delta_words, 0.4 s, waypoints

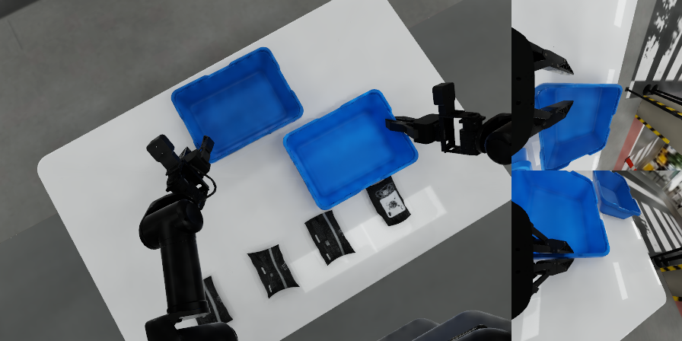R 387 1120 311, -53 77 35, 82 36 44, 11. L -162 1094 240, 1 77 64, 82 -37 43, 59. Camera 1167, 0 99 15, 100 0 0

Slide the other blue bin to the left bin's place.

R right 0 close 11 L down 17 tipaway 0 open 1
